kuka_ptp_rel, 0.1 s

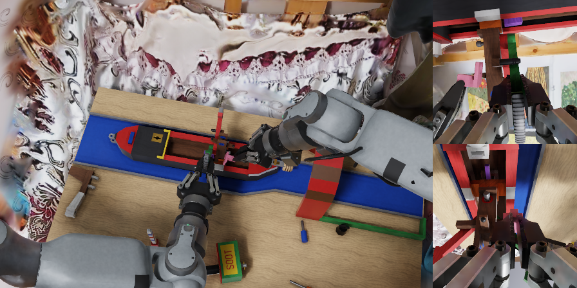R joints 35 57 -82 86 -110 32 33, 531 27 250, 6 57 -82, -98 17 4, 7. L joints -14 -47 89 -121 100 19 71, 528 89 249, 93 -14 -35, 16 99 3, 10. Camera 106 59 1290, 40 1 -92, 3 -100 0

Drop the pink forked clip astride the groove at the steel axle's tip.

R: PTP_REL {A1 0.19, A2 0.21, A3 -0.46, A4 -0.12, A5 -0.14, A6 -0.16, A7 -0.16}
R: GRIP(0.0)
L: GRIP(0.0)
